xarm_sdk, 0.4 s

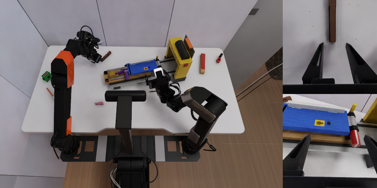R 349 -131 120, 93 20 -31, 25 -96 12, 97. L 513 203 41, 38 -31 -87, -60 -80 2, 40. Camera -178 -37 896, 46 -2 -89, -1 -100 2
right.set_servo_cartesian([348.5, -131.0, 120.4, 159.1, -70.8, 34.2])
right.set_gripper_position(849)
left.set_servo_cartesian([513.2, 203.3, 41.4, 178.4, -29.5, -36.3])
left.set_gripper_position(347)

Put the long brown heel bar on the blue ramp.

right.set_servo_cartesian([348.6, -131.3, 120.4, 159.0, -70.8, 34.3])
right.set_gripper_position(850)
left.set_servo_cartesian([514.4, 207.0, 38.1, 178.5, -29.4, -35.9])
left.set_gripper_position(353)
